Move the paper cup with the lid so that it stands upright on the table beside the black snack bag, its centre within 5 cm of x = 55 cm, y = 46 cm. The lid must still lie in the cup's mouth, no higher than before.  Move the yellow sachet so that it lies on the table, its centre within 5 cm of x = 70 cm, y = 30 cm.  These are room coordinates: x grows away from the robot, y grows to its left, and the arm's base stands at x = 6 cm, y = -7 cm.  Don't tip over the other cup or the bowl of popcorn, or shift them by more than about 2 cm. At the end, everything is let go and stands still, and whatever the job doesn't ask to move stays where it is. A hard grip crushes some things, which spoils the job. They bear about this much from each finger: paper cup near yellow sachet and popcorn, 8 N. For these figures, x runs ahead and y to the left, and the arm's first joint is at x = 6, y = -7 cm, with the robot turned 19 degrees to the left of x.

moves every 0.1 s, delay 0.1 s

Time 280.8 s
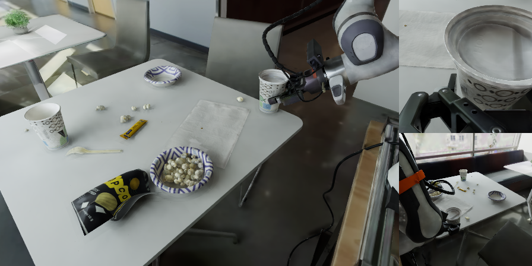C538 R556611435417548527531501595080e602463389

R501479494
R500470494
R500459493
R500452492
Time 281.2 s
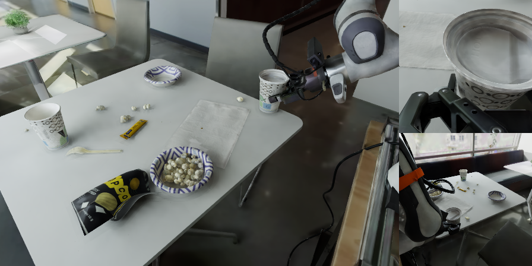C538 R556609436417548528531500595080e603461387

R500449490
R500449488
R499460487
R499472486
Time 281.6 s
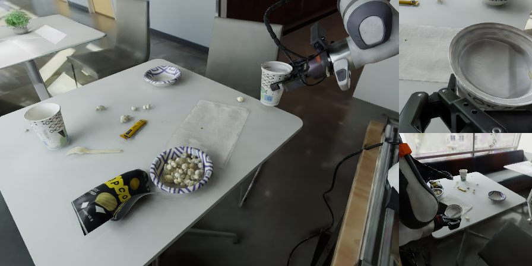C538 R557598437417548528532499595080e605455378

R498483486497499500500
R498490486497499500500
R497492487497498500500
R497492489
